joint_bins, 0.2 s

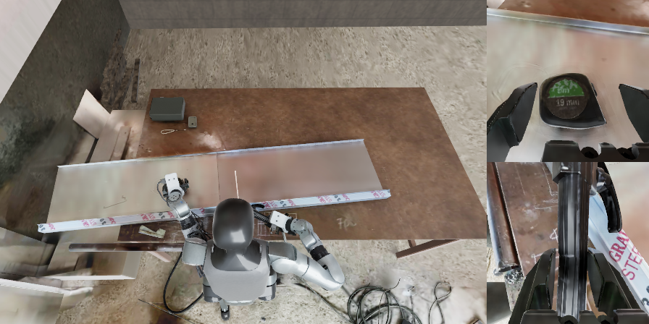R joints 16 -60 -5 -42 23 17 46, 173 -119 92, 32 71 -63, 94 -32 11, 27. L joints -35 11 33 -17 18 70 -22, 346 304 76, 80 24 -55, 29 -96 0, 82. Camera -145 -18 1160, 49 1 -87, 3 -100 1

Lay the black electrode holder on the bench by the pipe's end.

134 126 124 137 118 111 135 0 124 127 125 127 133 137 134 255
